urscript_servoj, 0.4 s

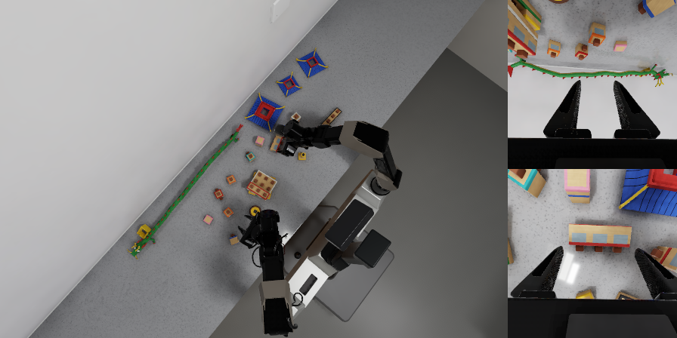R joints 19 116 -68 4 -5 -1, 424 -191 62, 47 16 -87, 32 -95 0, 99. L joints -45 96 -58 17 36 135, 319 177 156, 63 11 -77, -18 98 -1, 45. Camera 294 142 1303, 11 -12 -99, -75 -67 0
servoj([0.3299, 2.0182, -1.1863, 0.0760, -0.0843, -0.0094]) # right
rq_move(1) # right
servoj([-0.7837, 1.6706, -1.0154, 0.2929, 0.6288, 2.3485]) # left
rq_move(141) # left

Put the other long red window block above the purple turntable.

servoj([0.3269, 2.0533, -1.1891, 0.0360, -0.0888, -0.0063]) # right
rq_move(0) # right
servoj([-0.7827, 1.6695, -1.0115, 0.2884, 0.6281, 2.3485]) # left
rq_move(139) # left
